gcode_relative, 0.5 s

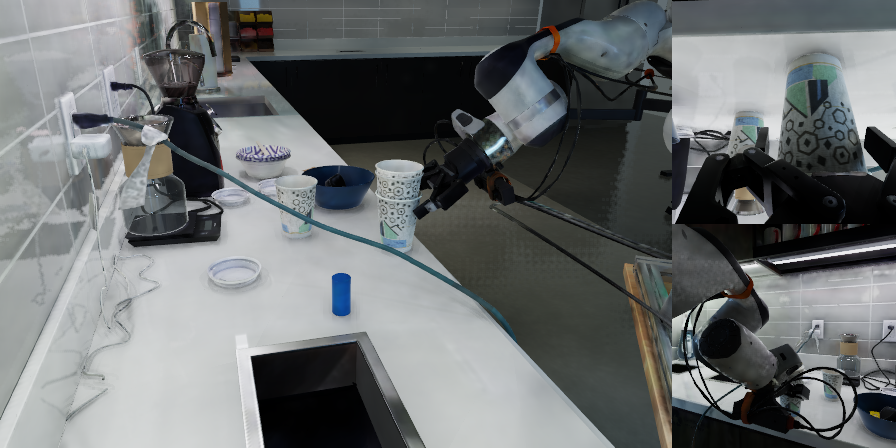R 527 12 81, 67 43 -60, -55 84 -1, 84. Camera 299 943 443, 35 -85 -39, -93 -38 0

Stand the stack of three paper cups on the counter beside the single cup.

G91 G1 X4.1 Y2.6 Z-2.1 A0.0 B0.0 C0.0 S83.7
